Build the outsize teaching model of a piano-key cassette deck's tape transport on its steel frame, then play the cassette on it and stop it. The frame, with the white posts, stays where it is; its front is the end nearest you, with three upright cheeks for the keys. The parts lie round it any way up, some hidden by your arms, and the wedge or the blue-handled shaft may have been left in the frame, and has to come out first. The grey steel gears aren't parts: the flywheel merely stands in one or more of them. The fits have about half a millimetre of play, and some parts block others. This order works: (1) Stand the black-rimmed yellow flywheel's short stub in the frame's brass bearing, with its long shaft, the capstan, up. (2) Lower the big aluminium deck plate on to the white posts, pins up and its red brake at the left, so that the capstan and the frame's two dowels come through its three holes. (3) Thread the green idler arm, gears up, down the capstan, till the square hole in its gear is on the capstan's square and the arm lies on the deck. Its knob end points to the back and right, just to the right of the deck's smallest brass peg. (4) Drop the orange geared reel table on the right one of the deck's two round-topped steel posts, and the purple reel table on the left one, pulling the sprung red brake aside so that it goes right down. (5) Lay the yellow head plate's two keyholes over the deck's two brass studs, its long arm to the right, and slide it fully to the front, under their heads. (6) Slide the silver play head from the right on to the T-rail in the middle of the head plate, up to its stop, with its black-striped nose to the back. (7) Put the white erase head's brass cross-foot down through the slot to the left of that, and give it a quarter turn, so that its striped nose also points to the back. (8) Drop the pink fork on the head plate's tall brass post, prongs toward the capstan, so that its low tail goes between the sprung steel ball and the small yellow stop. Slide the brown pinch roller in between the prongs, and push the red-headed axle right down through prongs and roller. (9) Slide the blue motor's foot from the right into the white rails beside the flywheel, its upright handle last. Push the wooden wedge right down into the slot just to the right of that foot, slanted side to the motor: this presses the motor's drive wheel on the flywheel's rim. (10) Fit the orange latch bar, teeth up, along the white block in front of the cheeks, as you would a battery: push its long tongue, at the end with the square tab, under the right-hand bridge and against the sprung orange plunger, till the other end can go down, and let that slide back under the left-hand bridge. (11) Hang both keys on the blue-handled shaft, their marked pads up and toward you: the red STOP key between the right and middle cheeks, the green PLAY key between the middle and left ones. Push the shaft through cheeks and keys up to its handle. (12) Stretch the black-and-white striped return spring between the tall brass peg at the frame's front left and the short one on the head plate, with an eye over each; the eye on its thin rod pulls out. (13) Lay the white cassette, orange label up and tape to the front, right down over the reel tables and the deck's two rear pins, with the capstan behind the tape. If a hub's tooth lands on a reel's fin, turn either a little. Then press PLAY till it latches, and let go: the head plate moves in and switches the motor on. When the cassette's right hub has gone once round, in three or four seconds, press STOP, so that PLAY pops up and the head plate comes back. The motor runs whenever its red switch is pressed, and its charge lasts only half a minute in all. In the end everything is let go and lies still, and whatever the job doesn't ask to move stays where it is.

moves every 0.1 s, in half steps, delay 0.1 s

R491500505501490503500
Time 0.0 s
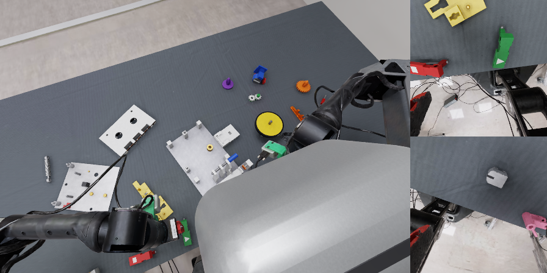C568 R561658282504598483572509569099 L473653240511599491596492527099

R483502510501478507500
R466502520504460512460
R448502530504448517460
R435502536506436522460
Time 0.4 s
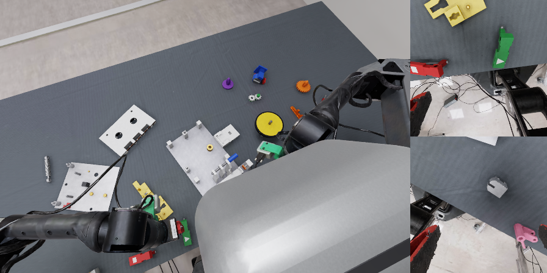C568 R558658284502599485554511583075 L473653240511599491596492527099

R429502540507430525475
R427502541507428525488
R426502543508428523500
R427502541506428522500
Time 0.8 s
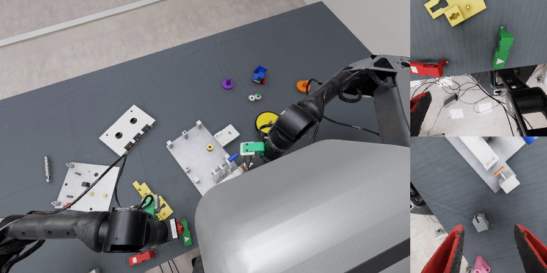C568 R545659292492599488502512599041 L473653240511599491596492527099

R427502541505428524500
R435502536504438521500
R443502533505448519500
R457500521504462512500
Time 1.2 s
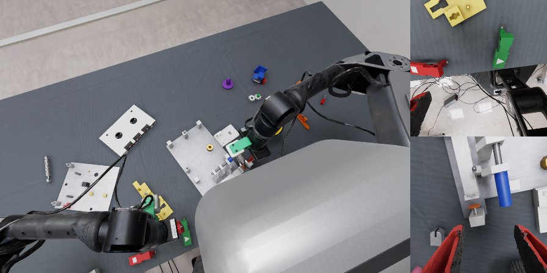C568 R532659300482597486452504588041 L473653240511599491596492527099

R470500514501476507500
R482500506500488504500
R490500502
R496500500
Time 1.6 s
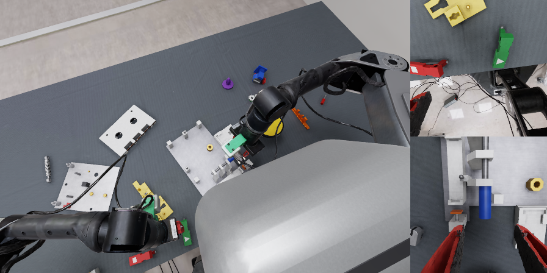C568 R528659303480597485439500579041 L473653240511599491596492527099

R496500498
R496500498
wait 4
R494520493497500501491
R488542488497498501491
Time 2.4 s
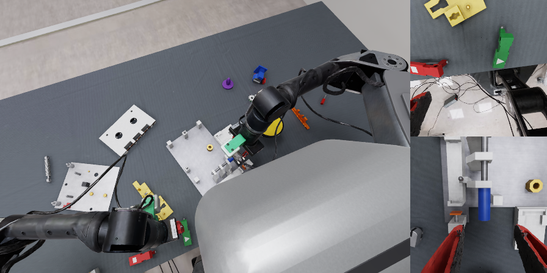C568 R527659303479597485439499579040 L473653240511599491596492527099

R490554483497498501495
R491554479
R496542483
R496534488
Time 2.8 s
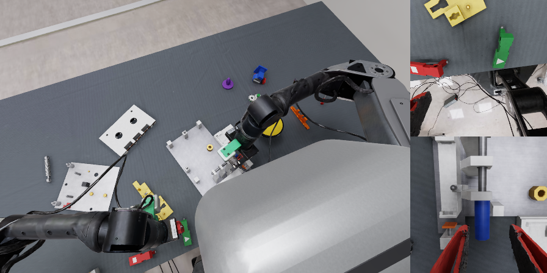C568 R524667301478596485439499579033 L473653240511599491596492527099

R499520491
R502510494
R503504497498500499467
R503504499498500499467
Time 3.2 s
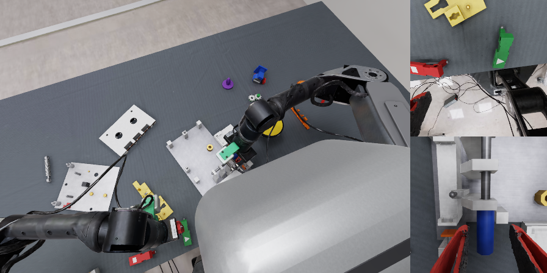C568 R524670300478596484438499579026 L473653240511599491596492527099

R503504499500500500481
R499502502502500501487
R499502502502500501487
R499502502502500501487
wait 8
R499500502500500500508
R500500500499500502500
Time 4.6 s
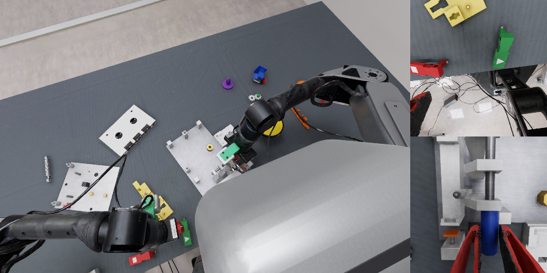C568 R524670299479596483438500578014 L473653240511599491596492527099

R498498499
hold
R498498499
R500498500
R502498501
R504498502
R506498502
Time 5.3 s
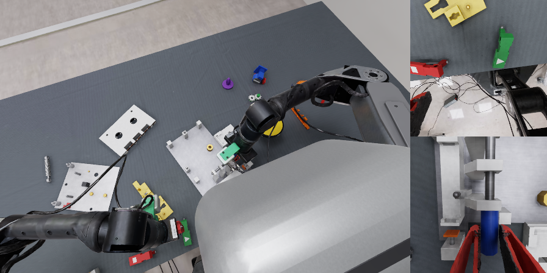C568 R524670299478596483438500579014 L473653240511599491596492527099

R507498505
R508498506
R508498506
R510498506
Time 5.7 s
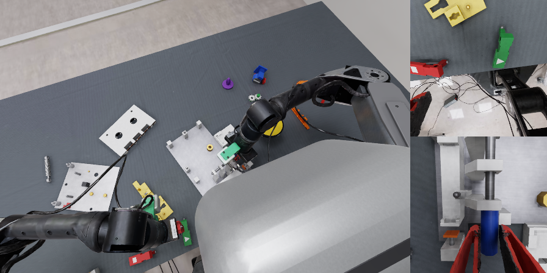C568 R524670299477596482438500578015 L473653240511599491596492527099

R510498506
R512498507
R514498508
R516498509
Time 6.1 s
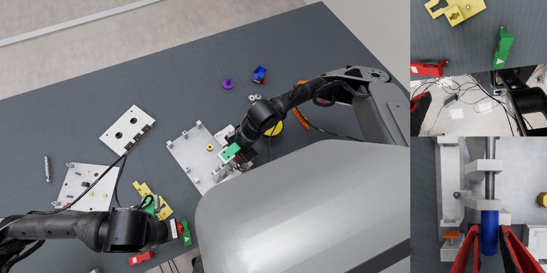C568 R524670299476595482438499578015 L473653240511599491596492527099

R516500509
R518500510
R518500510
R520500510
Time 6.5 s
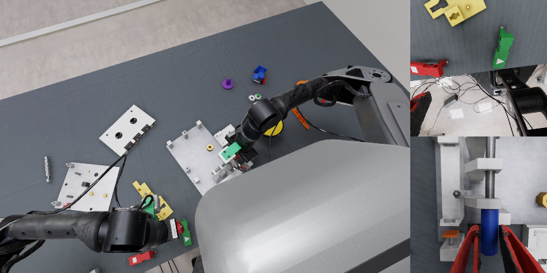C568 R524670300476595481438499578015 L473653240511599491596492527099

R520500510
R521500513
R521500513
R521500513
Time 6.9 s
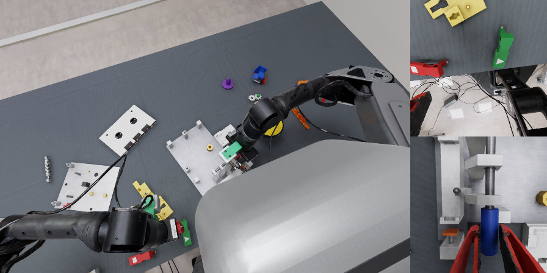C568 R525670300475595481438499578015 L473653240511599491596492527099

R521500513
R521500513
R521500513
R521500513
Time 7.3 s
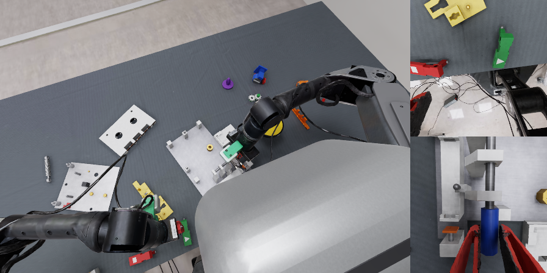C568 R526670301475595481437499578015 L473653240511599491596492527099

R522500514
R522500514
R522500514
R521500511
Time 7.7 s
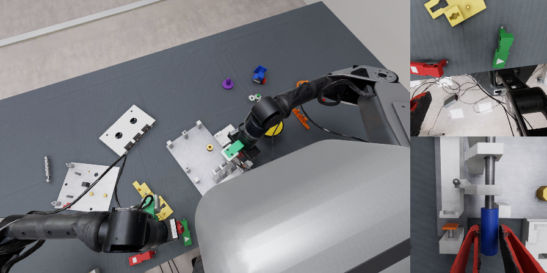C568 R526670301475595481437499578015 L473653240511599491596492527099

R522498514
R522498514
R521500511
R518500510
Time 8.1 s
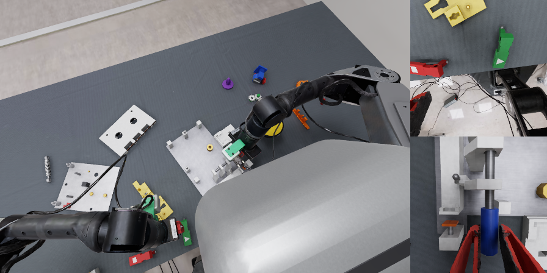C568 R527670302475595482437499578015 L473653240511599491596492527099

R515498506
R515498506
R515500506
R509500504
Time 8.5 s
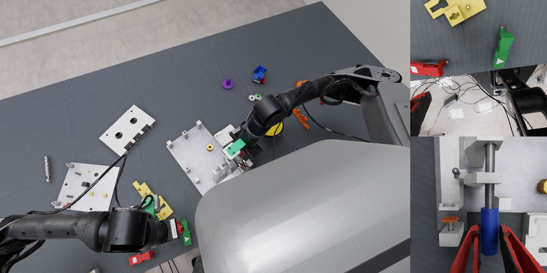C568 R528670303476596482438499578015 L473653240511599491596492527099

R504498500
hold
hold
hold
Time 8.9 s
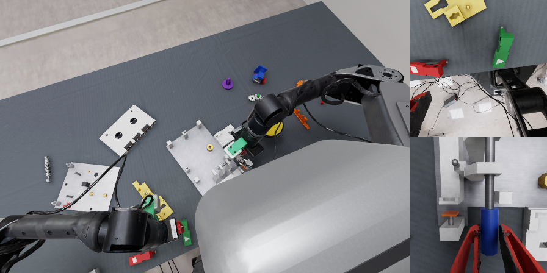C568 R530670304478596483438499578015 L473653240511599491596492527099

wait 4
R500500500
R502500501
R504500502
R506502502
R507502503
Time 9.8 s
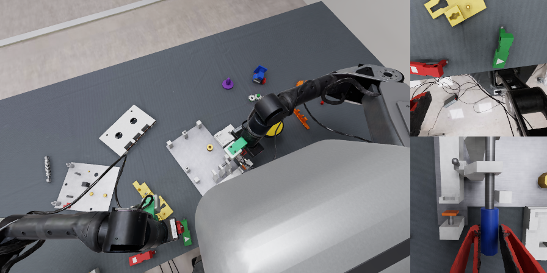C568 R530670304478596483438500578015 L473653240511599491596492527099

R507502503
R506502502
R506502502
R507502503
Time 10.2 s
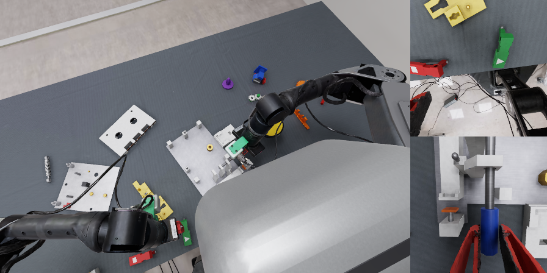C568 R531670305478596483438499578015 L473653240511599491596492527099

R507502503
R507502503
R507502503
R507502503
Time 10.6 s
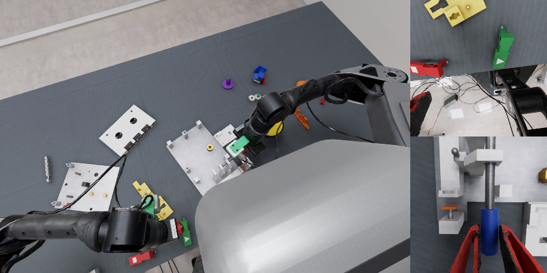C568 R531670305478596483438499578015 L473653240511599491596492527099

R507502503
R506502502
R505502504
R507502505500502500500
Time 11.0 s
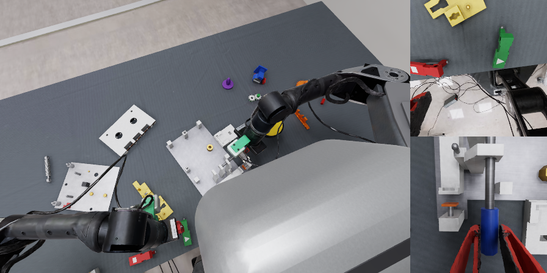C568 R532670306477596483438499578015 L473653240511599491596492527099

R507502505
R507502505
R507502503
R507502503
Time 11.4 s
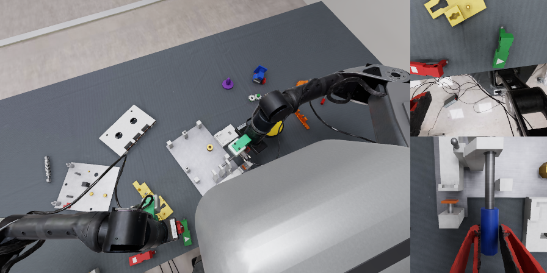C568 R533670306477596483438500579015 L473653240511599491596492527099

R507502505
R507502505
R507502503
R507502503
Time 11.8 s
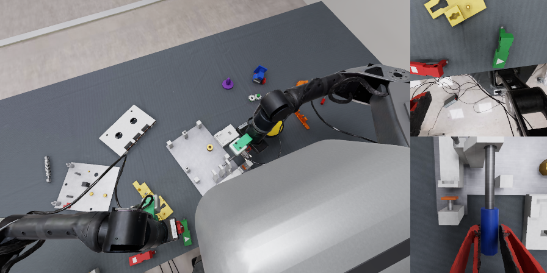C568 R534670307477596483438499579015 L473653240511599491596492527099

R507502505
R505502504503502499500
R505502504
R507502503
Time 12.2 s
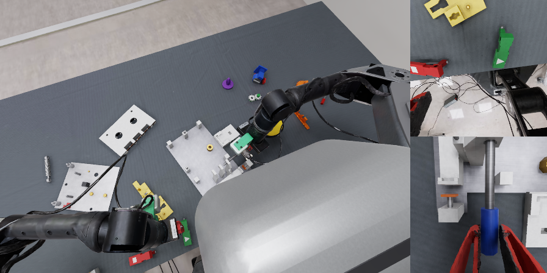C568 R534670307477596483438499579015 L473653240511599491596492527099

R507502505
R508504506
R508502506
R508502506
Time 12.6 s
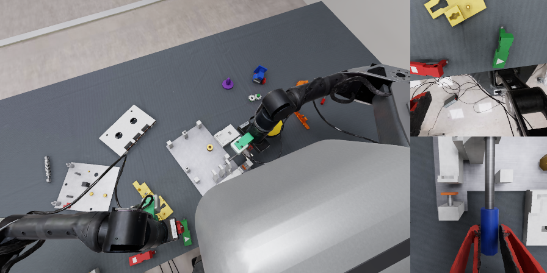C568 R535670308477596483439499579015 L473653240511599491596492527099

R508502506
R505502504
R504502502
hold
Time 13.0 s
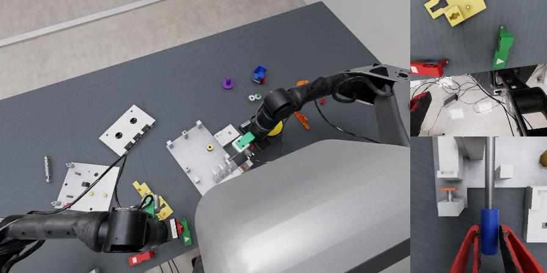C568 R536670309478596484439499579015 L473653240511599491596492527099

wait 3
R503502503500500500490
R503502503
R505500504
R505500504
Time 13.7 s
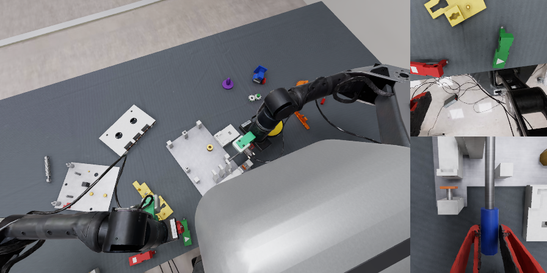C568 R537670309477596484439499579014 L473653240511599491596492527099

R505500504
R504500502
R504500502
hold
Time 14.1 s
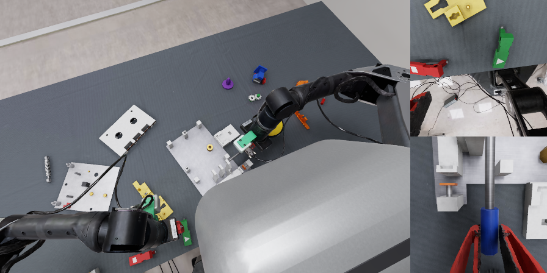C568 R537670310477596484439499579014 L473653240511599491596492527099

R504500502
R506500502
R505502504
R505502504
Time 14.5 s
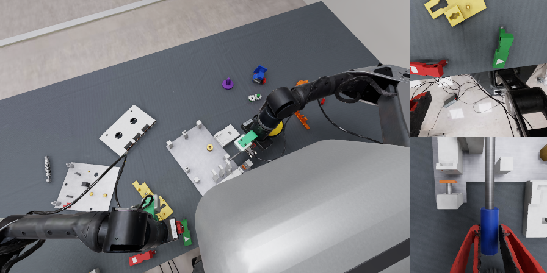C568 R538671310477596484439498579014 L473653240511599491596492527099

R505500504
R504500502
R504500502
hold
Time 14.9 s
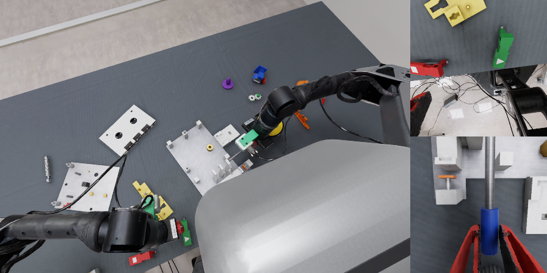C568 R539671311477596485439498579014 L473653240511599491596492527099

R504500502
R504500502
R504500502500500500490
R504500502
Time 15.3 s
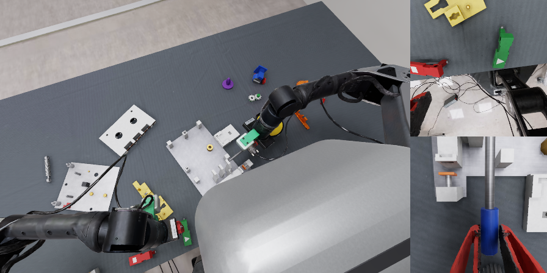C568 R540671311478596485439498579014 L473653240511599491596492527099

R504500502
R504500502
hold
hold
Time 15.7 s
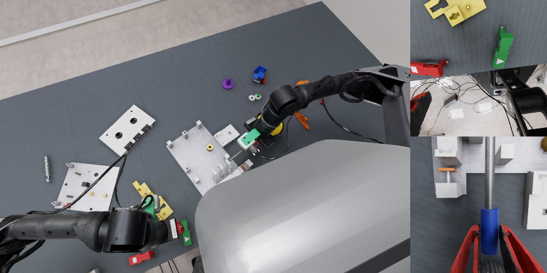C568 R541671312478596485439498579014 L473653240511599491596492527099

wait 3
R504494512
R507488525500502500490
R499476560501510498490
R488468586503514499490
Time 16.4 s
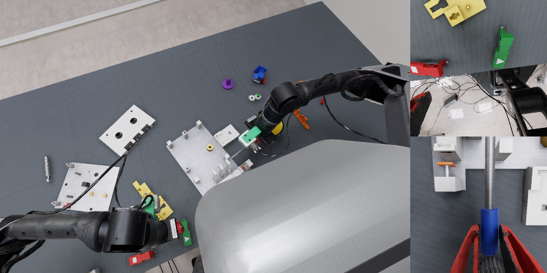C568 R542670315479596484439500579014 L473653240511599491596492527099

R480478611504516500490
R475492617504516500490
R471518622503518499490
R466536622503518499490
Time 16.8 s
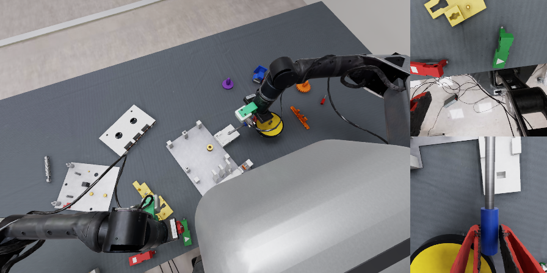C568 R540668337478597488449499586014 L473653240511599491596492527099

R464548617503516499490
R465552609501516498490
R469554580499512497490
R470554557498508499490
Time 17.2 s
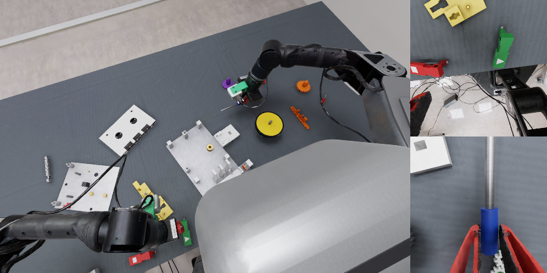C568 R537676362479597494460497591014 L473653240511599491596492527099

R474560520
R483564499
R489560489
R493552491
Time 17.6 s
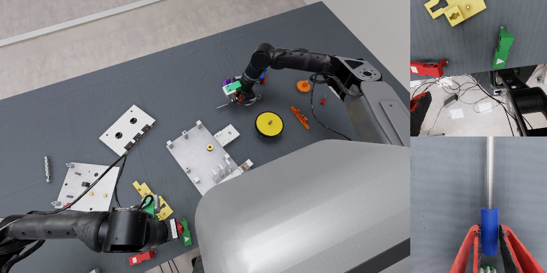C568 R534686367478597493462498593014 L473653240511599491596492527099

R492536492
R493524495
R493512497
R494506498
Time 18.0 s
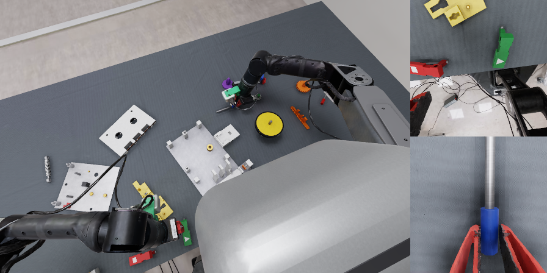C568 R534692367478597493462498593014 L473653240511599491596492527099

R494504498
R493504497
R493504497
R494504498
R495504496
R495504496
R497504497
R497504497
R497504497500500500518
R497502497500500500518
R500502496500500500514
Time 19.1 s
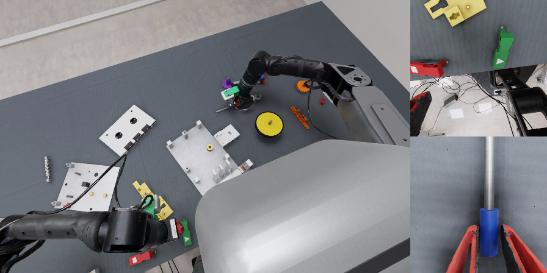C568 R533692367478597493462497592024 L473653240511599491596492527099

R505500498
R505500498
R504500500
hold
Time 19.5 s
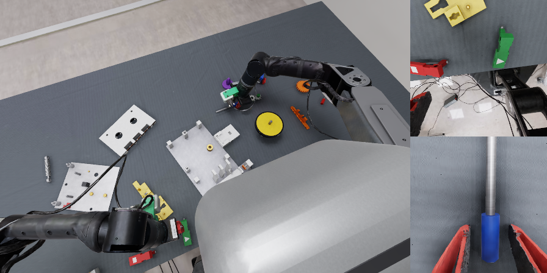C568 R532692367478597494461497592031 L473653240511599491596492527099

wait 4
R507484503
R511470505
R515450511
R514436514
R524418499502502501500
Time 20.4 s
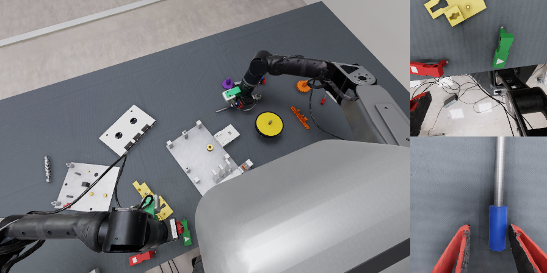C568 R534689365479597492461499592031 L473653240511599491596492527099

R534410480
R556400460
R570396451501502503500
R584404440
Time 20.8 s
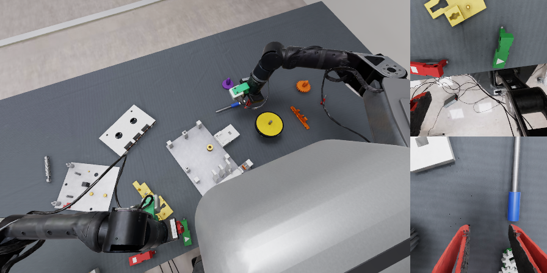C568 R540674357478597491462500592031 L473653240511599491596492527099

R591418434
R590438429501502503500
R588450430
R568466451
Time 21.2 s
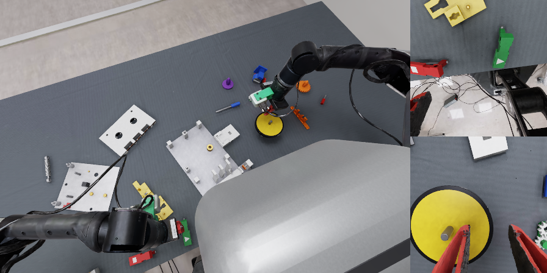C568 R555662341477597489461501592031 L473653240511599491596492527099

R551476467
R524486488
R509490499
R500492506
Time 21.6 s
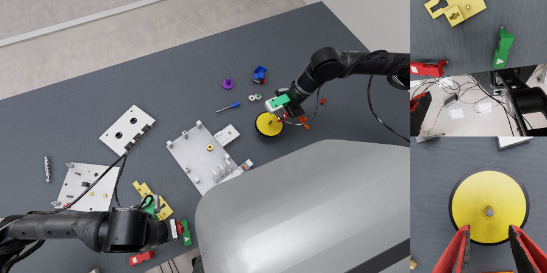C568 R563659334477597489463501593031 L473653240511599491596492527099

R500490506
R500492506
R500492506
R498494504
R498496504
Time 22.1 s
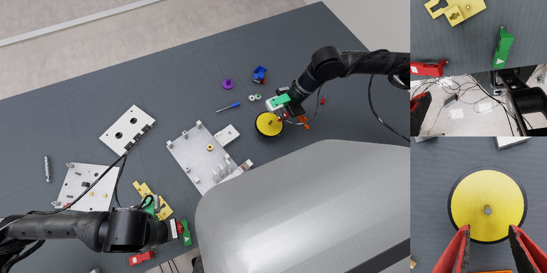C568 R563658335476597490463501593031 L473653240511599491596492527099

hold
hold
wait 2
R496522498499504502494
R493546497501510503494
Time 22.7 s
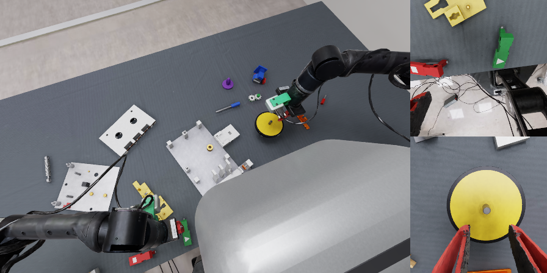C568 R563658335476597491463500593030 L473653240511599491596492527099

R490558492499508502500
R491558485
R490546487
R489536489
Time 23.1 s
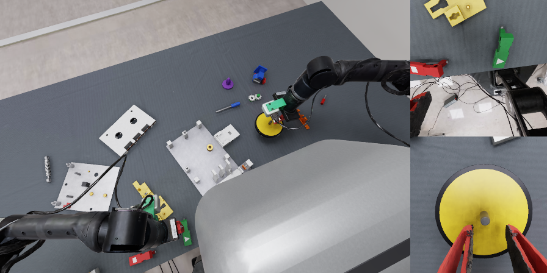C568 R562666335475597493467498594026 L473653240511599491596492527099

R493520495
R497510497
R498506499498502499474
R498506499498502499474
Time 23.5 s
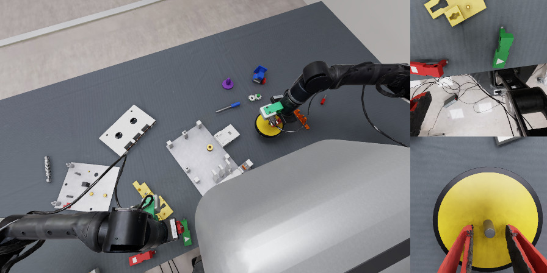C568 R562669334475597492466499594019 L473653240511599491596492527099

R496506498500502500487
R496504498500502500491
R498504499500500500491
R498504499500498500491
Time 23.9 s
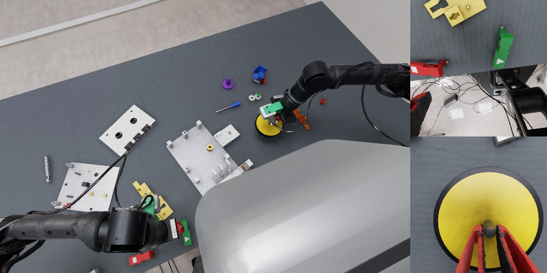C568 R561669334475597492468499595009 L473653240511599491596492527099

R498504499
R498504499
R498504499
R498504499
R498504499
R498504499
R498504499
R498504499
R498488499
R498472499
R498452499
R498434504
R496424505
